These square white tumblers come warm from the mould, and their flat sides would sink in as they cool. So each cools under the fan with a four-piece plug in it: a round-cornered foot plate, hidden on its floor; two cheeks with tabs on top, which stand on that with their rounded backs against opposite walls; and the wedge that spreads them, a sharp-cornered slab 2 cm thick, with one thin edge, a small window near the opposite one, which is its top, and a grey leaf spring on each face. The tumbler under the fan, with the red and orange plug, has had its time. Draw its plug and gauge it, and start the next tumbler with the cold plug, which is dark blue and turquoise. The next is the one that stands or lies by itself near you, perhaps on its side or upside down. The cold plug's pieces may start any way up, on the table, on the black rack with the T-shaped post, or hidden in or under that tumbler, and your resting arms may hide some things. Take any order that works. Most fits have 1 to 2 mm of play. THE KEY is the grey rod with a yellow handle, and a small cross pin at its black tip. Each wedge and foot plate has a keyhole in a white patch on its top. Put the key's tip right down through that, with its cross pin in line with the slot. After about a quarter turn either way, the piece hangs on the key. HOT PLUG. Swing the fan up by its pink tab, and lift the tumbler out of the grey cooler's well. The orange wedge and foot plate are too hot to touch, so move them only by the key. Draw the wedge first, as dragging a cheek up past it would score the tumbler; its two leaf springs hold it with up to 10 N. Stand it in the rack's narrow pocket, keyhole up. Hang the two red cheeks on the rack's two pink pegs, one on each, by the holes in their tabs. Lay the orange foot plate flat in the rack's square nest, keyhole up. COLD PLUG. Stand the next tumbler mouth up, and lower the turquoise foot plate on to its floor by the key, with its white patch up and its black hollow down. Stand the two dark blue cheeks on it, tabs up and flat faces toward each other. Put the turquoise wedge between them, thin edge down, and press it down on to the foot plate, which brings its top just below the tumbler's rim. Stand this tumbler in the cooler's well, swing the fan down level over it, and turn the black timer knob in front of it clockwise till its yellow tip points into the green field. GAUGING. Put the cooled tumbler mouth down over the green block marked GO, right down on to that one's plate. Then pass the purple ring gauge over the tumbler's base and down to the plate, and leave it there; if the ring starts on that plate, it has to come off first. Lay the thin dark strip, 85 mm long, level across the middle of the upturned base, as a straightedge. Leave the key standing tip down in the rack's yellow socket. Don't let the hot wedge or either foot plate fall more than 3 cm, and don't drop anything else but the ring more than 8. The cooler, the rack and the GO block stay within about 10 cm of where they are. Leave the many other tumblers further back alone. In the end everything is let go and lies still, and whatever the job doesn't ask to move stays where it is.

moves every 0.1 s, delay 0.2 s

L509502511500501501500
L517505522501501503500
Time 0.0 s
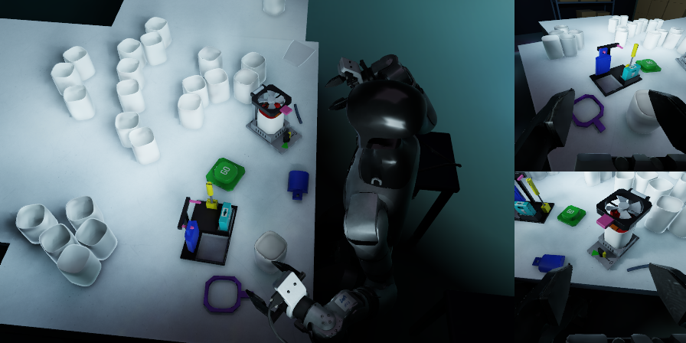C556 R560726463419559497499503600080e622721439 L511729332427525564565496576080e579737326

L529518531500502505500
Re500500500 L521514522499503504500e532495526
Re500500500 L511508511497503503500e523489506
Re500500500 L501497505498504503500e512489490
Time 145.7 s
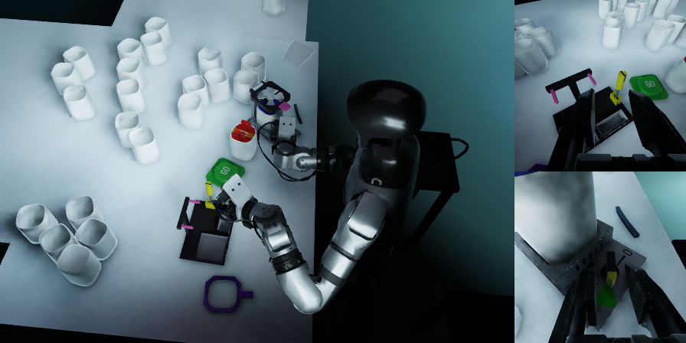C556 R533768465508548587600501491029e576740422 L485731384431543558564501577036e536723319

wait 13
R500496502500497500500 L499507508502492503500
R500492504500494500500 L498515516504484507500
R499493502500495501500e508501505 L499513515503487506500e505527523
R497491500498492501500 L502513514502485509500
R497488500498489501500 L504516515502481510500
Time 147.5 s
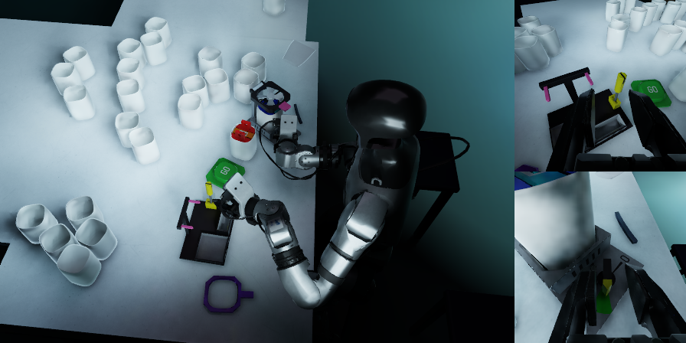C556 R534766466505546588600500495029e579741424 L485735388422538550554499584036e538730326

R496488499499477501500 L506520524505478512500
R494491495498467501500 L503521523504477513500
R492495487498455501516 L493521522503480512500
R489495479497447501516 L485519522502483511500
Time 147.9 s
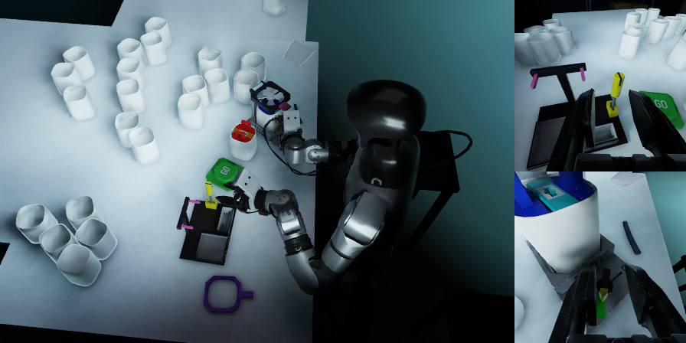C556 R534763467490546588599499512029e586740428 L485740393410529533535499594036e542738336

R494496465499453504524 L488511514500491507500
R499495456500463507516 L496504509500497504500
R486492454502468510524 L502498505
R471487461506468511516 L503496506
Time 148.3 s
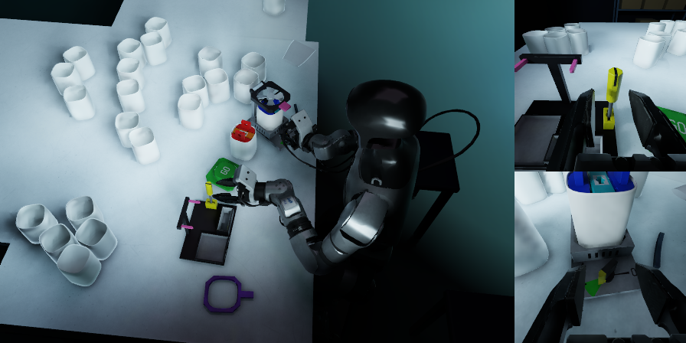C556 R534762460445547569577498563055e603735437 L481747398403520515515499599036e545742348

R454492474506472509514e482503507 L504495507
R446498487505478507506 L504496507
R451504500503486504500 L503496505
R460506508502492501500 L502497504
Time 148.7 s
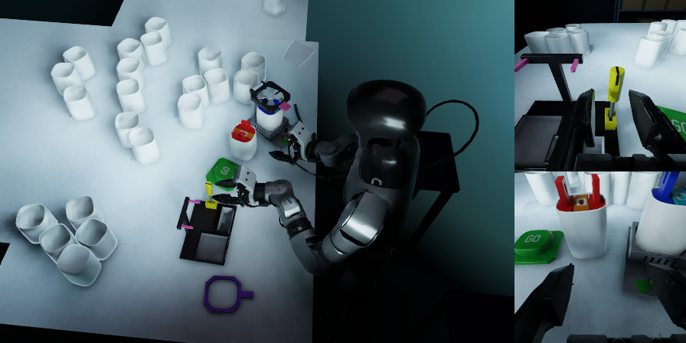C556 R519759446416534542545502589079e603734439 L481747398403519515516500599036e545742348

R479505510 L501498502
R491503509
R500502507
R500499506
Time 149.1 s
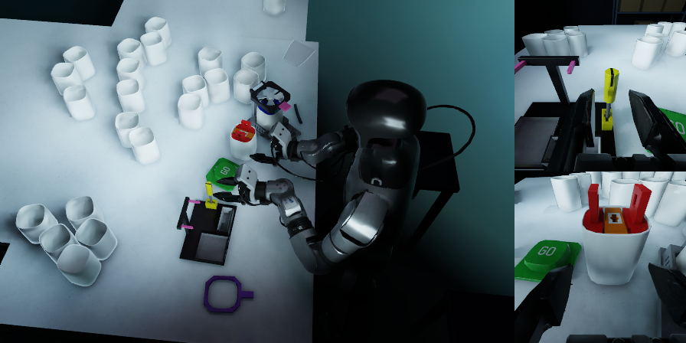C556 R509760446412532535537499593079e594735440 L481747399403518516516499599036e545742348

R499497506
R499497506
R500498505
R500499503
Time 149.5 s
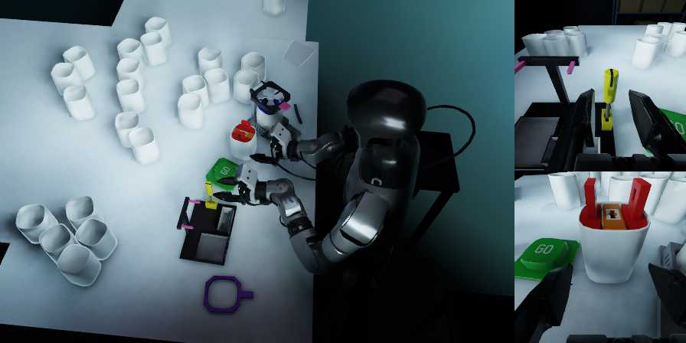C556 R509761447412533536538499593079e594735440 L481746399403518516517499599036e545742348

hold
hold
hold
R491503503 L490502502
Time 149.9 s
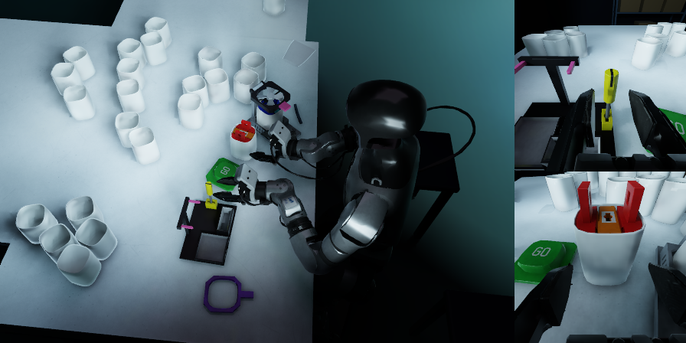C556 R509761448413532537539500592079e594735440 L481746399403518516517499599036e545742348

R481505506 L481504503
R476508509 L478506502
R478510511 L482507501
R484509509 L489505500
R488507507 L495503499
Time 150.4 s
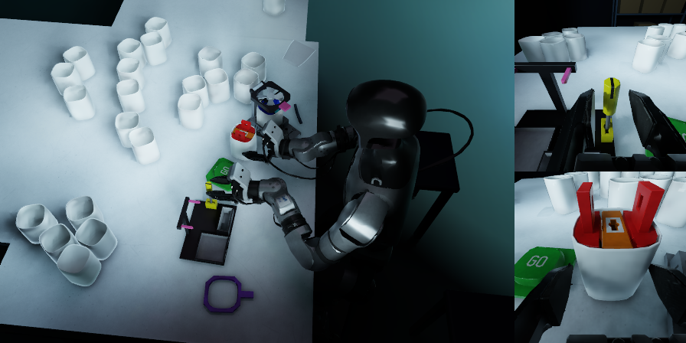C556 R501762450412532536538501592079e588736439 L475747400403518516517500599036e542741350

R494503504500500500480 L498501499500500500471
R497500502500499500480 L499500500500500500471
R499499500500499500488 L499501499500499500483
R499499500501499500489 L499501499500499500492
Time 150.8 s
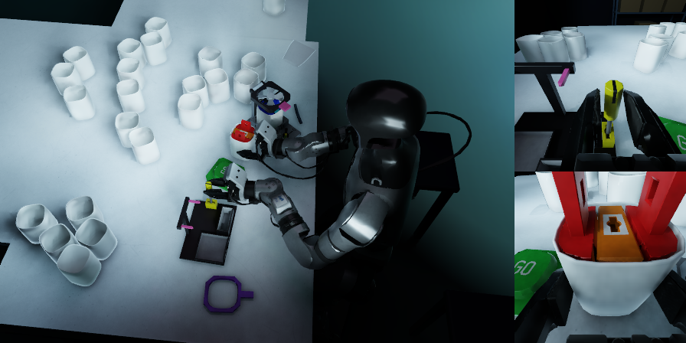C556 R499764452413533536539501592071e584736439 L474748400403518516517500599016e541741351

R499498500501500501489 L499501499500500500492
R499498500 L499501500500500500492
hold
hold
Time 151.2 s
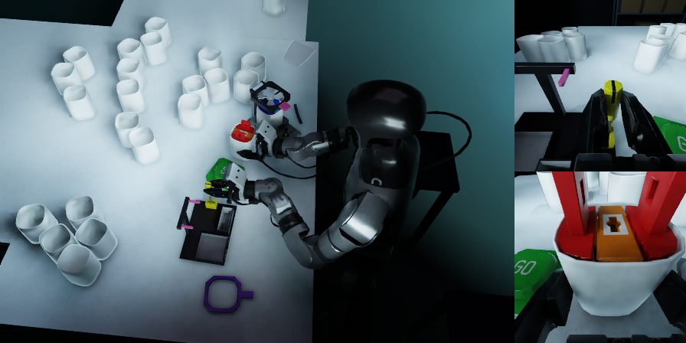C556 R499764452413533536538501592071e584736439 L474748400403518516516499599016e541741351

hold
hold
R500496499 L500493500
R501492498 L500485499
R502487496 L501473500
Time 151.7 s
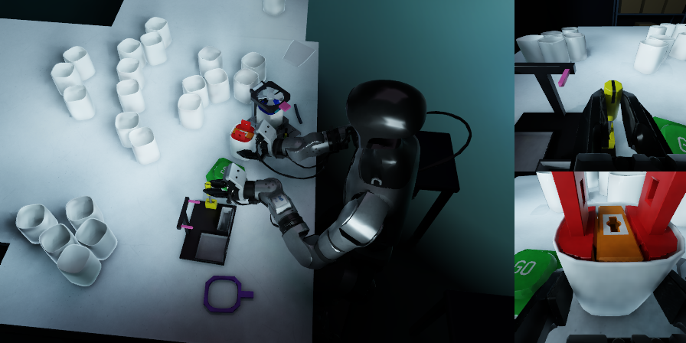C556 R499764452413533536539501592071e584736439 L474748400403518516516499599016e541740351

R502482496 L500465500
R505476484499491503490 L506461503500511501490
R509474472499483505490 L511460506500521501490
R509474458499471507490 L516464508499532502490
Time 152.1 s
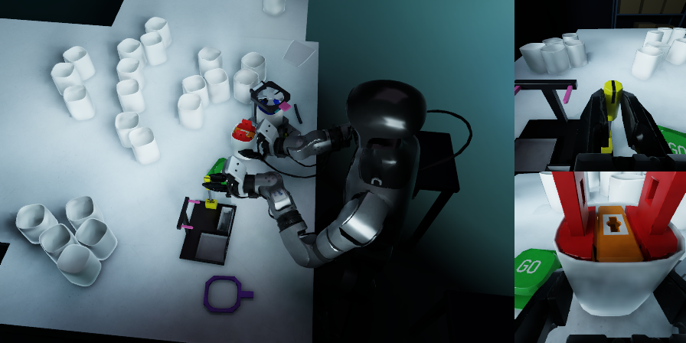C556 R500762450413533535537499593072e586735440 L474739401403518518518500598016e539739350

R505476446498463508490 L519469513500538502490
R505480446498459508490 L520475511500540502490e493483462
R506484448498459507490 L522480511501539501490e497483467
R508490454499459505490 L522481509501537500490
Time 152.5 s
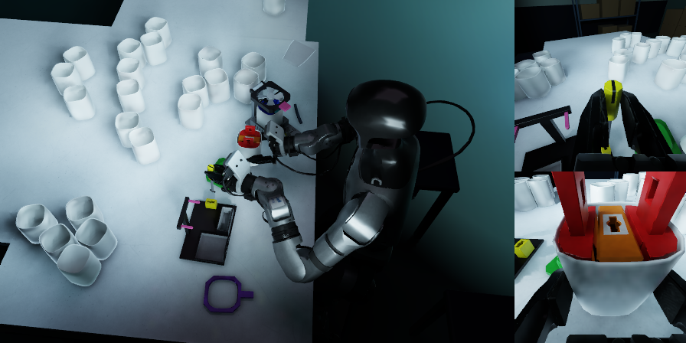C556 R503756437405530504504500600072e592731446 L479728403416516551552504585016e534734339

R509493460501459504490 L521480507501535500490
R513498467502460502490 L524477510501534498490
R516502472502460500490 L525473510501532497490
R516509481502463498490 L530469510502530496490
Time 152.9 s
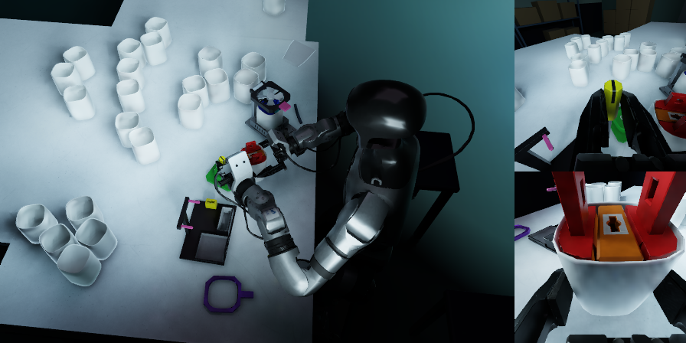C556 R506754421414527456455500589072e590728450 L487723407447518583585505553016e531727329

R515514488502466497490 L534468508502527496490
R509515497502475497490 L537471506502525498490
R505514501501482498490 L538475504502525500490
R501511504500491499490 L532484505502524501490
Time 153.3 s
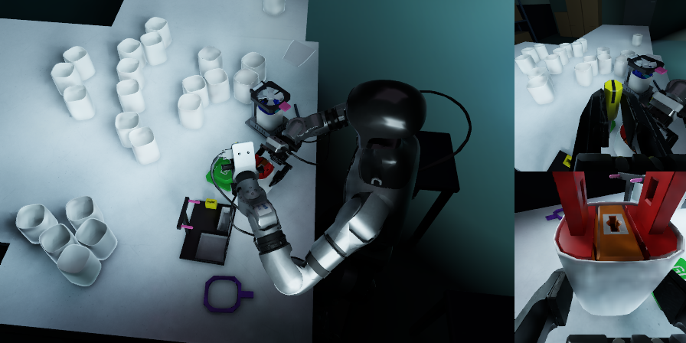C556 R512758413443531424420499560072e582726451 L498714411482518597598502518016e527720328

R499510504499497501490 L526491507501523501490e493498511
R498507504 L517500508500522500490e492501516
R496504502 L511506508500521499490
R495499503 L505513507499518499490
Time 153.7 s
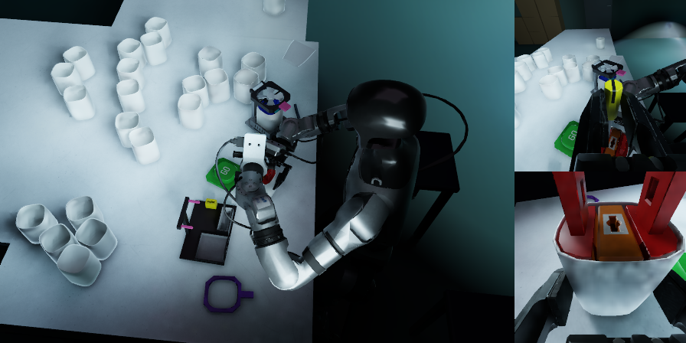C556 R513764413454534418413501550072e577728448 L511710414513517598599502487016e524717330

R496498503 L504516506499517499490
R497498504 L502519505499516500490
R497498504 L500520504500515500490
R497498504 L498521502500511501490
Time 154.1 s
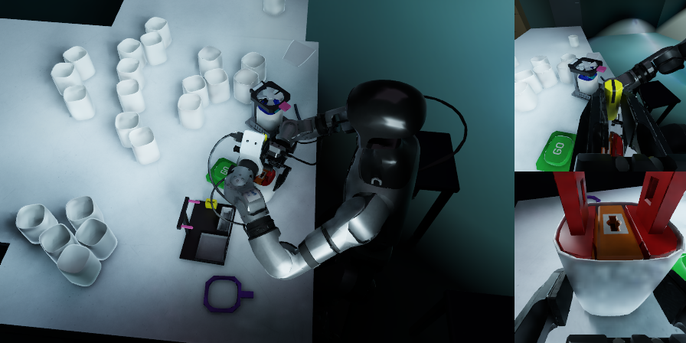C556 R513764413454532417412500548072e575728447 L515715417536519591593500463016e522718337

R497498504 L496520501500508501490
R497498503 L496515500501504501490
R498498503 L496511500
R498498502 L496503499
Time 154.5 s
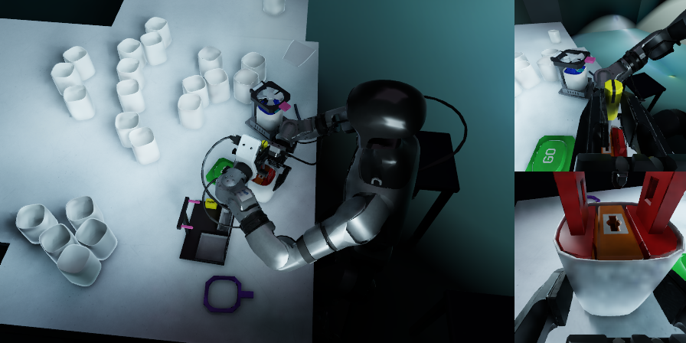C556 R513764413454532417413500549072e575728447 L515724418548521585587499451016e521720341

R498498501 L497499499
L497495500
L498495500
L498495500
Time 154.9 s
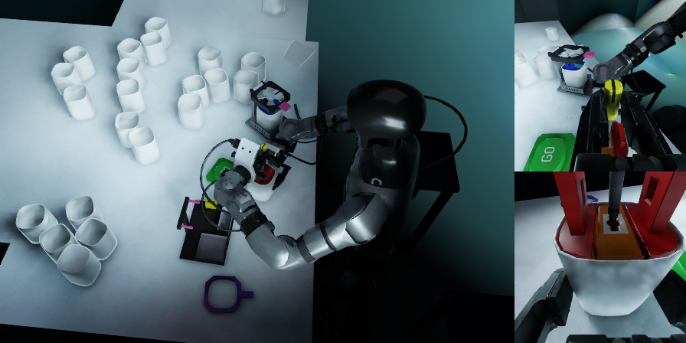C556 R513764414453532418413500550072e575728447 L515727418549521584586500450016e522721342

L498495500
L498495500
L498495500
L498497500
L499498499
L499499499
